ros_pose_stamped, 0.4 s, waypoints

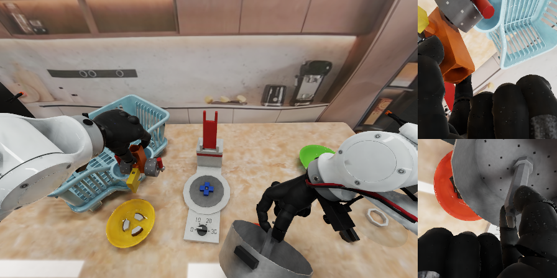R 283 -131 214, -68 54 -49, -61 -5 79, 16, tips 0 -138 182, -4 -160 182, -10 -141 106, 3 -138 95, 18 -131 88. L 450 177 277, -1 -18 -98, 100 -8 1, 25, tips -4 135 182, -2 171 178, -14 141 92, 4 140 85, 17 139 82. Camera 170 -9 615, 70 1 -71, 1 -100 0
right_pose: {position: {x: 0.2834, y: -0.1307, z: 0.2144}, orientation: {x: 0.535, y: -0.678, z: -0.491, w: 0.115}}
right_gripper: {position: 0.0160}
right_thumb: {thumb_x: 0.0005, thumb_y: -0.1379, thumb_z: 0.1822}
right_index: {index_x: -0.0039, index_y: -0.1599, index_z: 0.1816}
right_middle: {middle_x: -0.0095, middle_y: -0.1405, middle_z: 0.1060}
right_ring: {ring_x: 0.0030, ring_y: -0.1375, ring_z: 0.0949}
right_little: {little_x: 0.0184, little_y: -0.1307, little_z: 0.0878}
left_pose: {position: {x: 0.4502, y: 0.1770, z: 0.2766}, orientation: {x: 0.731, y: 0.676, z: -0.065, w: 0.064}}
left_gripper: {position: 0.0249}
left_thumb: {thumb_x: -0.0040, thumb_y: 0.1346, thumb_z: 0.1816}
left_index: {index_x: -0.0021, index_y: 0.1715, index_z: 0.1779}
left_middle: {middle_x: -0.0144, middle_y: 0.1405, middle_z: 0.0920}
left_ring: {ring_x: 0.0037, ring_y: 0.1401, ring_z: 0.0850}
left_little: {little_x: 0.0171, little_y: 0.1391, little_z: 0.0816}

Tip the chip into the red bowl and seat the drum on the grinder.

right_pose: {position: {x: 0.3191, y: -0.1053, z: 0.2147}, orientation: {x: 0.651, y: -0.643, z: -0.390, w: 0.106}}
right_gripper: {position: 0.0000}
right_thumb: {thumb_x: 0.0001, thumb_y: -0.1387, thumb_z: 0.1819}
right_little: {little_x: 0.0183, little_y: -0.1308, little_z: 0.0876}
left_pose: {position: {x: 0.4499, y: 0.1772, z: 0.2764}, orientation: {x: 0.732, y: 0.676, z: -0.064, w: 0.064}}
left_gripper: {position: 0.0058}
left_thumb: {thumb_x: -0.0044, thumb_y: 0.1348, thumb_z: 0.1816}
left_index: {index_x: -0.0024, index_y: 0.1720, index_z: 0.1781}
left_middle: {middle_x: -0.0145, middle_y: 0.1406, middle_z: 0.0919}
